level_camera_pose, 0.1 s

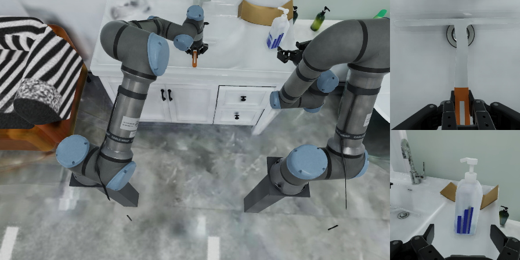R 424 1004 857, -27 37 89, 96 0 30, 88. L 7 1209 962, 0 100 6, 100 0 -3, 22. Camera 1120, 1 92 40, 100 -1 0
R606751464473537589596500530088 L502802491500600506600500497022

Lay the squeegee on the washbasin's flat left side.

R606751464472537589595500530088 L502800490500600508600500497000
